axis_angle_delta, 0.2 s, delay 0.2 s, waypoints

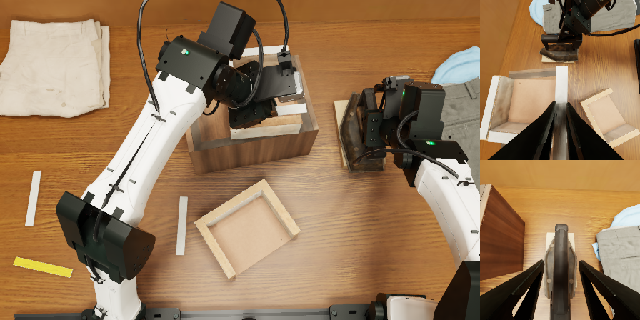R 397 -264 149, 66 2 -75, 4 -100 1, 53. L 367 -35 253, 9 -58 -81, -100 -8 -6, 17. Camera 27 23 907, 35 0 -94, -2 -100 -1

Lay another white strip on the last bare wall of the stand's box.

right position: -0.3 0.0 -3.2; rotation: -0.02 1.00 -0.04 2.8; gripper: 5.5
left position: 0.0 0.6 -4.0; rotation: 0.49 0.87 -0.01 4.9; gripper: 0.9
